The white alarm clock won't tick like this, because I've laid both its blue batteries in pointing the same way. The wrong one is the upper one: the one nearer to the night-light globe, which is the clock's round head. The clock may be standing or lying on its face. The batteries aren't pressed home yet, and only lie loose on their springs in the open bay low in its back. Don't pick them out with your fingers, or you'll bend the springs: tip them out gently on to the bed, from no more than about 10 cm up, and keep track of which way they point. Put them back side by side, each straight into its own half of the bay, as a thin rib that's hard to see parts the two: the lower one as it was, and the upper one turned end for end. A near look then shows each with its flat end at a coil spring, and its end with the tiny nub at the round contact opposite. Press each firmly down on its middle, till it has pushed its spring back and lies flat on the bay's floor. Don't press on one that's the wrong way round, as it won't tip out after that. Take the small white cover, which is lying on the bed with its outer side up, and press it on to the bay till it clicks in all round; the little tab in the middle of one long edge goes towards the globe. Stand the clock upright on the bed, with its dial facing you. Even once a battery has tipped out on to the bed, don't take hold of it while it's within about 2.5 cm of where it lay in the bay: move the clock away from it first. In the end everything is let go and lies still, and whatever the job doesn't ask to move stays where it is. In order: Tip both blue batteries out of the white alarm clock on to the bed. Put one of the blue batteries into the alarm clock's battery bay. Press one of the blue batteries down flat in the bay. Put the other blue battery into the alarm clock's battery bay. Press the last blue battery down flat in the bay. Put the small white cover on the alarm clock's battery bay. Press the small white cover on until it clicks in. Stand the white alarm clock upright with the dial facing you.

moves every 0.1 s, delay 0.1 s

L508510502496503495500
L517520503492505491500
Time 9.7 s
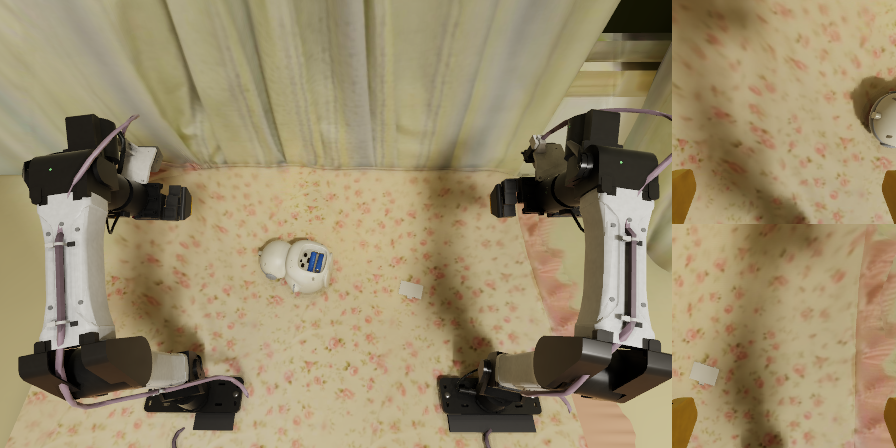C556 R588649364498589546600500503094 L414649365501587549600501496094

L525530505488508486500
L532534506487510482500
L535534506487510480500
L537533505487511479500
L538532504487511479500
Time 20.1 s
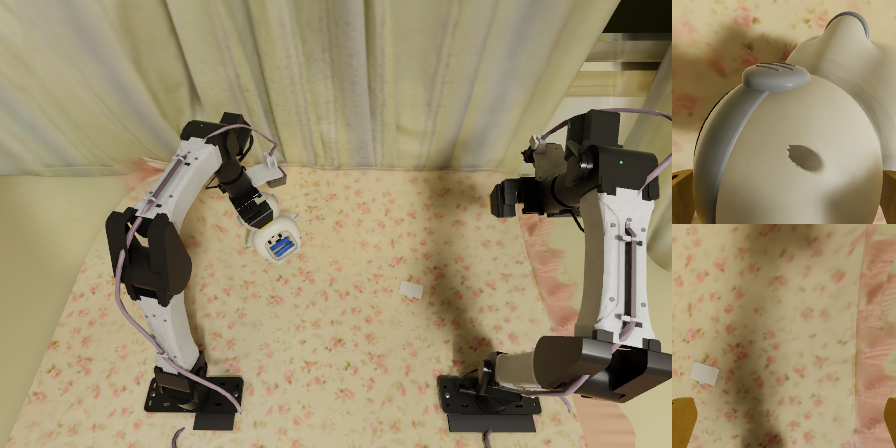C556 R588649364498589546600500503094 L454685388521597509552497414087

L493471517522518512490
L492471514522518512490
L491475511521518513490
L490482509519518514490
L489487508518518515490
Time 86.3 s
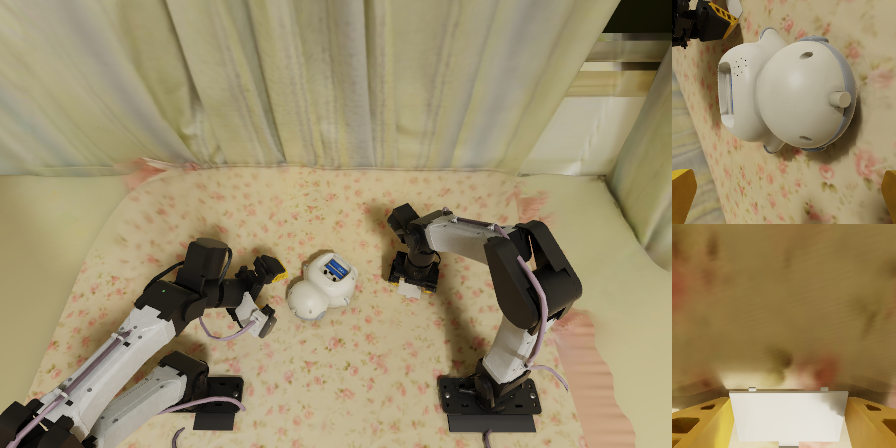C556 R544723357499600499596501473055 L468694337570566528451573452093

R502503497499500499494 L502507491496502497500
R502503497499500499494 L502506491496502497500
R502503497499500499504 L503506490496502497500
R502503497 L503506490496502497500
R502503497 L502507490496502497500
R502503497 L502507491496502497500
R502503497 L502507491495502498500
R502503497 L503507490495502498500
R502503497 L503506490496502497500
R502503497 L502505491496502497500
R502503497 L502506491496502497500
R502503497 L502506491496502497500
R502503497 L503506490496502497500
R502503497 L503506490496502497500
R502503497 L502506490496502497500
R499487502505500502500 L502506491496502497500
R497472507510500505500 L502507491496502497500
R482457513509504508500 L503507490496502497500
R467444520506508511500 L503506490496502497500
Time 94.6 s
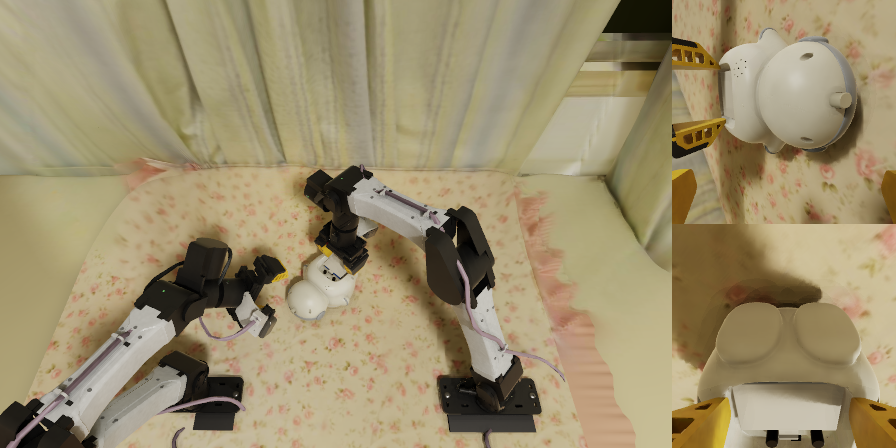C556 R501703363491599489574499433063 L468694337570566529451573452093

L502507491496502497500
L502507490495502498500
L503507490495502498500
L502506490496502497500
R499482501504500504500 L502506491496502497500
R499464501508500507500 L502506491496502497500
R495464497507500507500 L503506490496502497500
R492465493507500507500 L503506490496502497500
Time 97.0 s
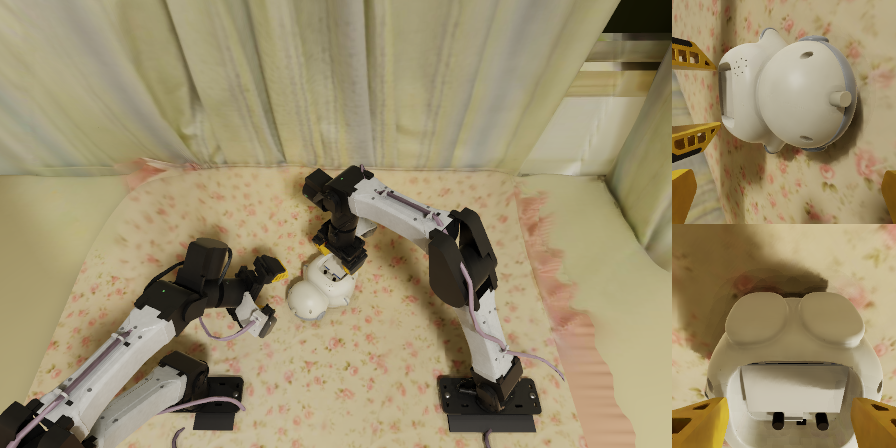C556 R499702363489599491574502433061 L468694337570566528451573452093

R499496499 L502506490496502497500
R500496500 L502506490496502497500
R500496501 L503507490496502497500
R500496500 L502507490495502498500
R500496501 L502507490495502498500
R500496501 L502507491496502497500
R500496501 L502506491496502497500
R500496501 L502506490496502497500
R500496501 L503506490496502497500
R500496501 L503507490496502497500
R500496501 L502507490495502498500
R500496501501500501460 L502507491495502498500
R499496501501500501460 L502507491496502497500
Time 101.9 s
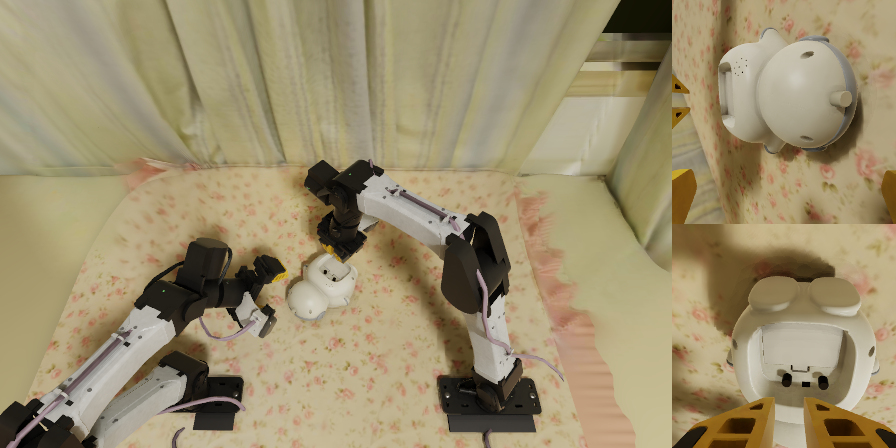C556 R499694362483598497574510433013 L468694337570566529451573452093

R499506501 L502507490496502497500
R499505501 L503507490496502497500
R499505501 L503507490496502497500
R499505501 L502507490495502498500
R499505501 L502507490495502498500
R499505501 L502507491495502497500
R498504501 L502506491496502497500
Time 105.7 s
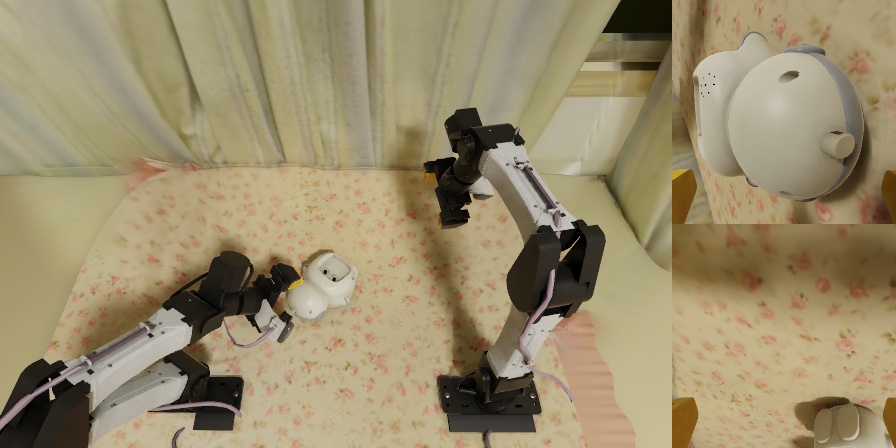C556 R557678388482596523518526405093 L475705338571563531453575453093

R514485508506504500500 L500509490495501499500
R513486507506503500500 L500509490495501499500
R513488506505503500500 L500509490495501499500
R513490506505503500500 L499509490495501499500
R512490506505503500500 L499509490495501499500
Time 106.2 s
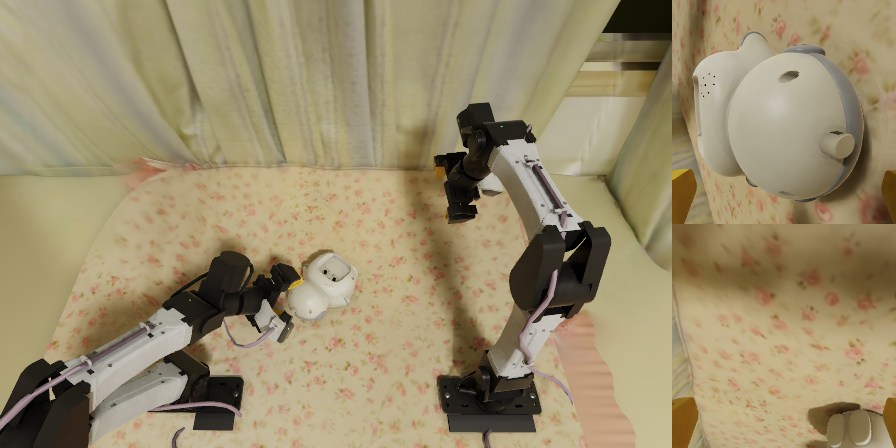C556 R562676390483595526514529405093 L475705338571563530453575453093

R511491505504503500500 L500507491496501499500
R508491505504502500500 L500506491496501499500
R506491504504501500500 L500506491497501499500
R504493503504501500500 L500506492497501499500
R504494503503501500500 L500506492497502499500
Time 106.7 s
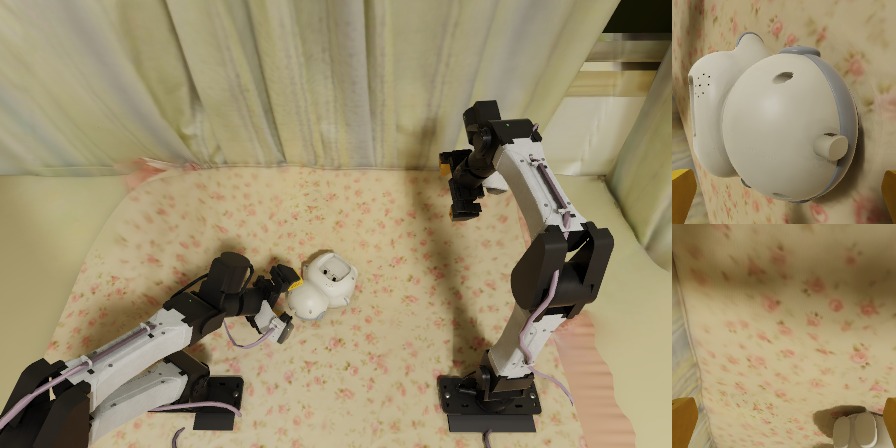C556 R564675391483594528511530405093 L475706338571564530453574452093

R504494502503500500500 L500505492497501499500
R504494503503500500500 L500505492497501499500
R504494503503501500500 L500505492497501499500
R504494503503501500500 L500505493497501499500
R504494502503501500500 L500505493497501499500
R504494502503500500500 L501504494498502499500
R504494502503500500500 L501503494
R504494502503500500500 L501503494
R504494502503501500500 L501503494
R504494502503501500500 L501503494
R503495502503500500500 L501503494
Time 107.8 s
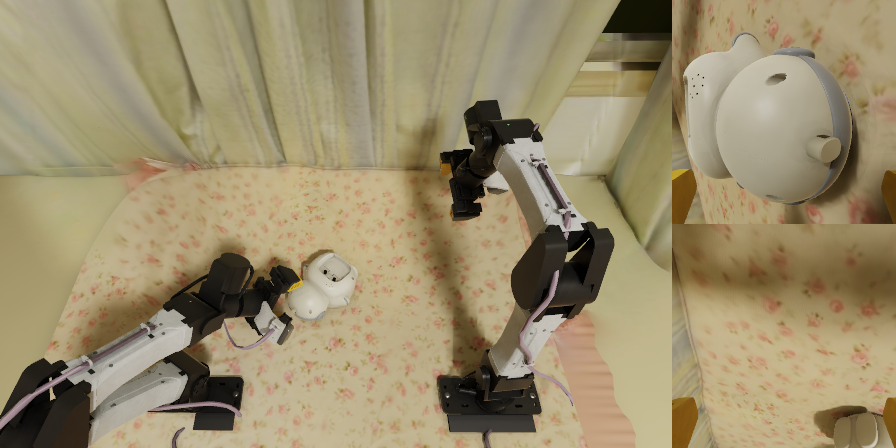C556 R564675391483594528511530405093 L474707337571564530453574451093

R502495502503500500500 L501502494
R502495502 L501501496
R502495502 L501499497
R502495502 L501499498
R502495502
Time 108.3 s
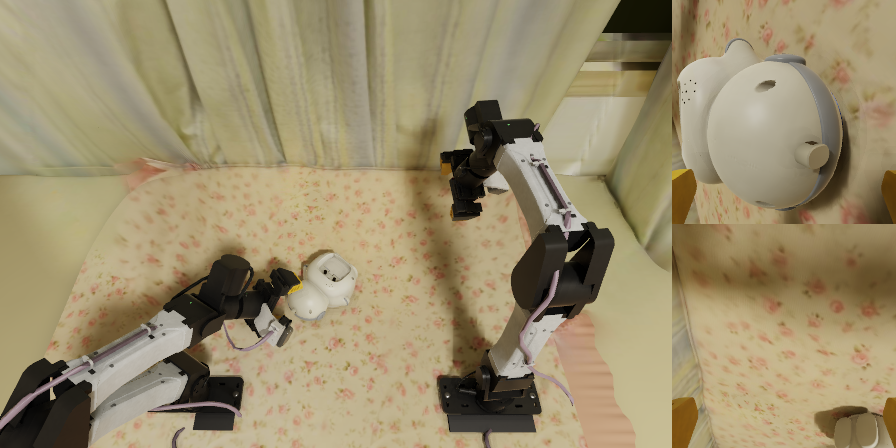C556 R564675392483594529511531406093 L474707336571564528453573451093

R502495500
R502495500
R502495500
R502495500
R502495500
R501495500
R501496499
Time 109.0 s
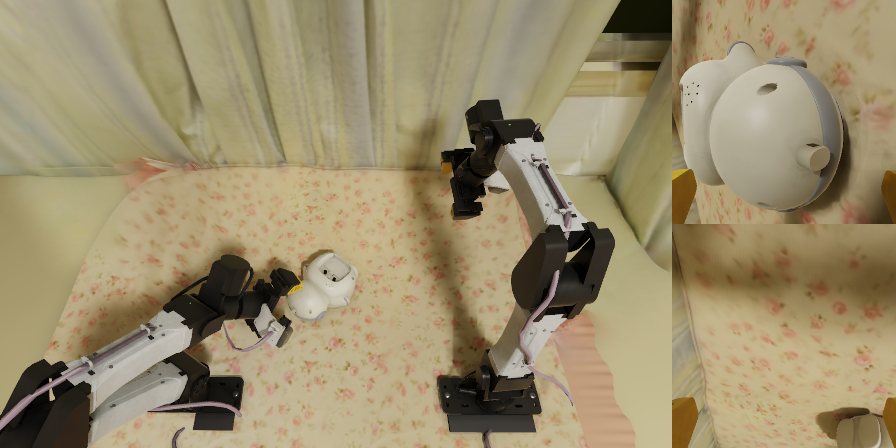C556 R565675392483594529511531406093 L475707336572564527453574451093

R500496499
R500496499
R500496499
R500496499
R500496499 L505502505501499500500
R500496499 L509504508502499501500
R500496498 L508505509501498502500
R500496499 L505508509500496503500
R500497499 L504507511501496502500
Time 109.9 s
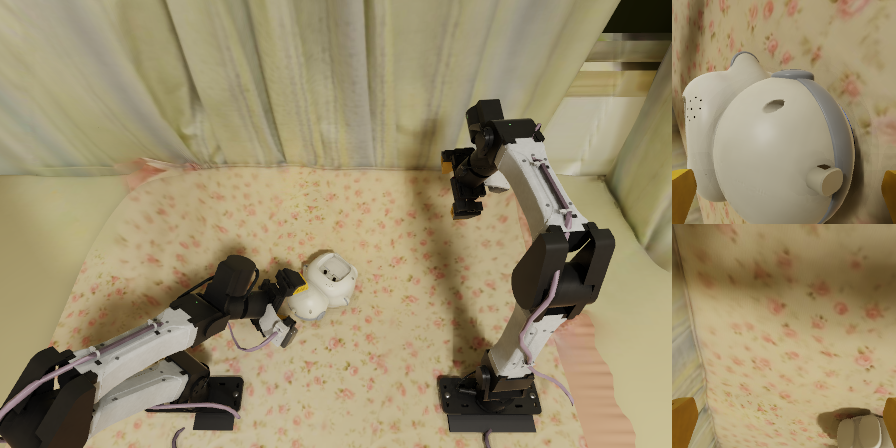C556 R565674392483594530511532406093 L478708336573563526452574453093

R500498499 L504505511501496501500
L501506508500496502500
L502506507500496502500
L503506508501496502500
L503508508500496502500
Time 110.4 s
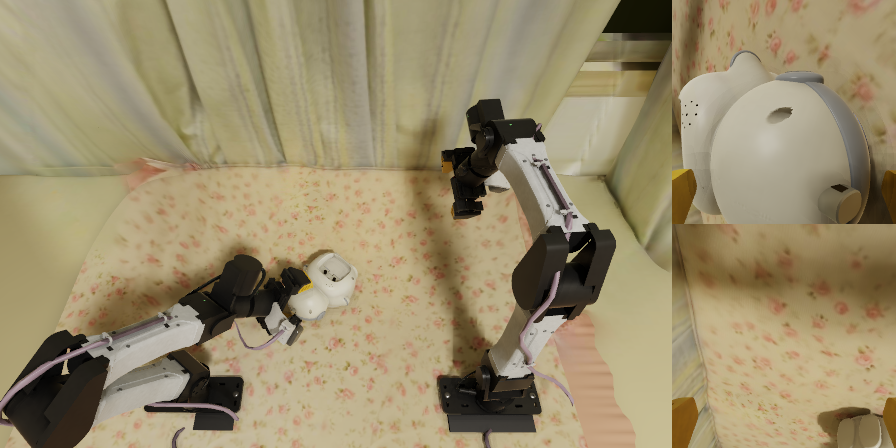C556 R565674392483594530511532406093 L480709338573563527453575454093

L501508508500496502500
L499506507500496502500
L498505505500497502500
L498504505500497502500
L498503505500497502500
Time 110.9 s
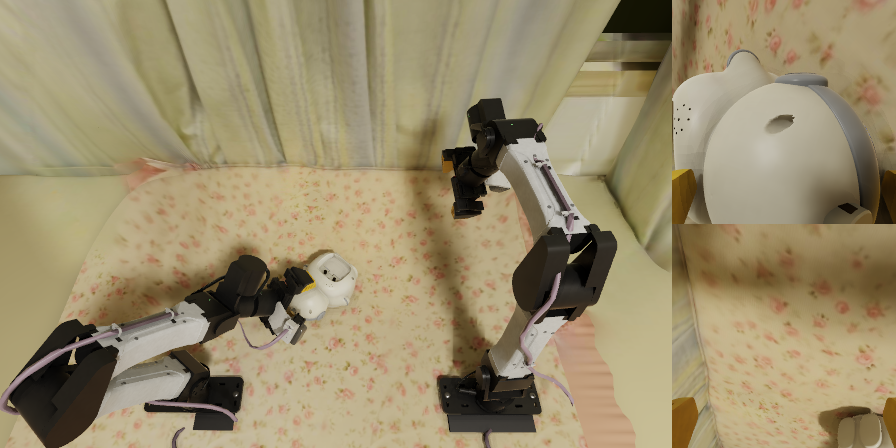C556 R565673392483594531511533406093 L481711339572563528453575453093

L498503505501497502500
L498502505501497502500
L498502505501497502500
L498502506501497501500
L498502506501497501500
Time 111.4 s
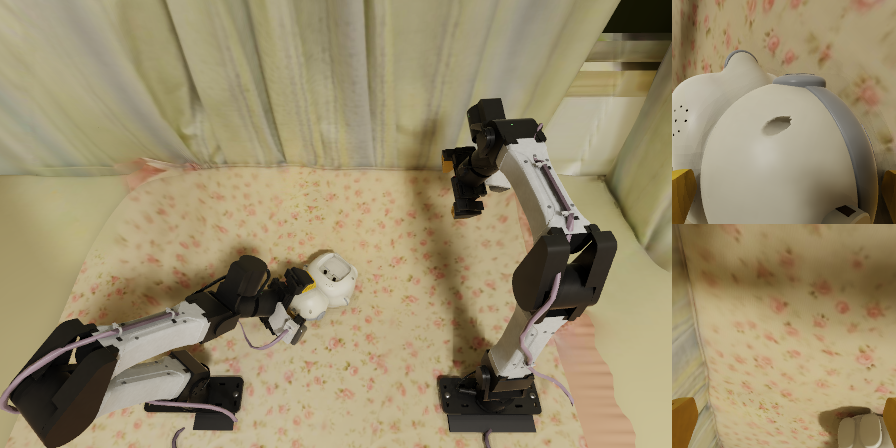C556 R565673392483594531511533406093 L482711339572563528453575453093

L498502505500497501500
L498503505500497502500
L498503505500497502500
L498503505500497502500
L498503505500497502460
L498503505500497502460
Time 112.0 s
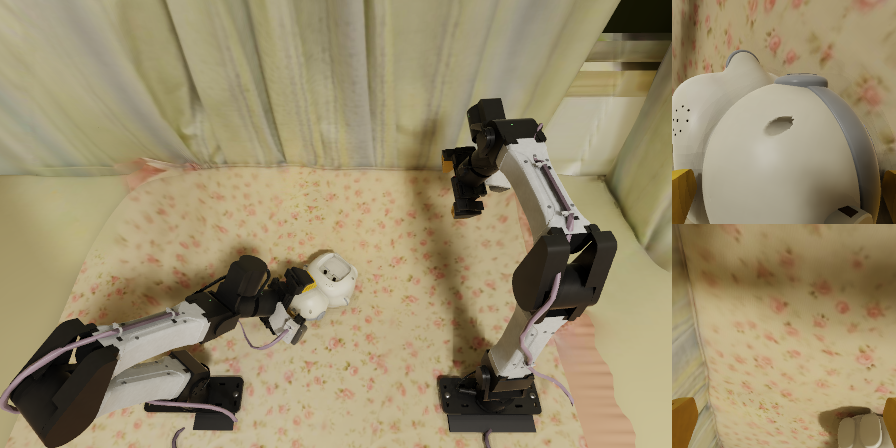C556 R565673392483594531511533406093 L482711339572563528453575453085

L498502505501497501460
L498502505501498501460
L498501504500498501460
L498486502498497502490
L498471501495496503490
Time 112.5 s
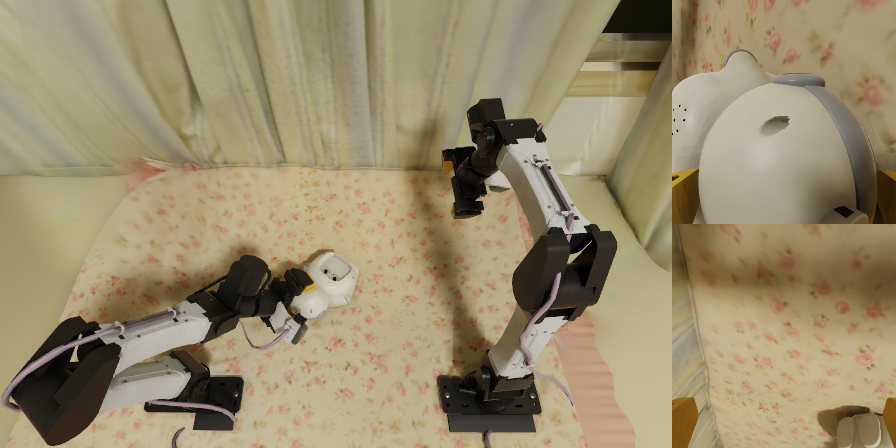C556 R565673392483594531511533406093 L482711339572564528453574453085

L500461501490493503490
L505458501486490502490
L509454502485489501490
L511451502484488500490
L513450503484488500490
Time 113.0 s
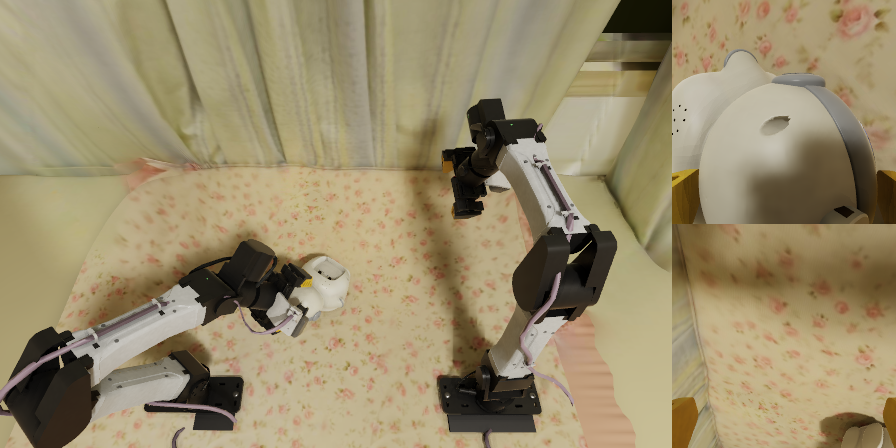C556 R565674392483594531511533406093 L479702335559579517449553432085

L515449504485488499490
L517450504486489497490
L517452503486489497490
L516456501484489497490
L517459499483489497490
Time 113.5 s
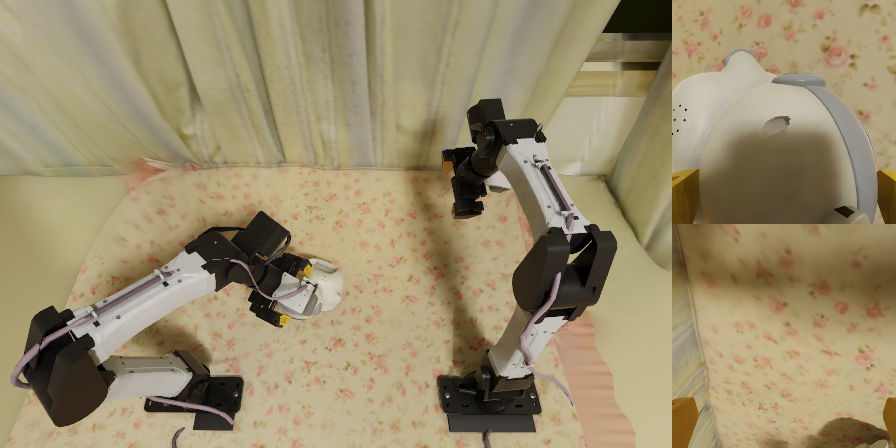C556 R565674392483594531511533406093 L480690333547588503458525413085

L518461498482490496490
L518463496482490496490
L518465495481490496490
L518467494481490496490
L518470494481489496490
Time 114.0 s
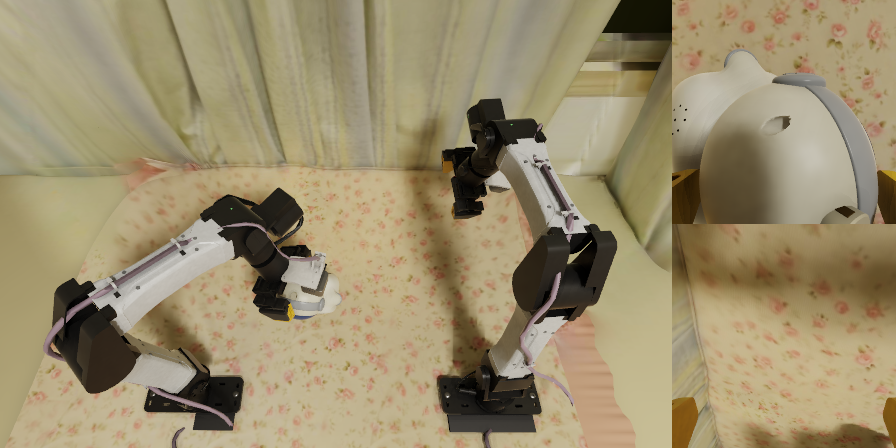C556 R565674392483594531511533406093 L482682331538591483474493404085

L517473494480489496490
L516476494479489496490
L517479493479489496490
L517483494479488496490
L516485494479487496490
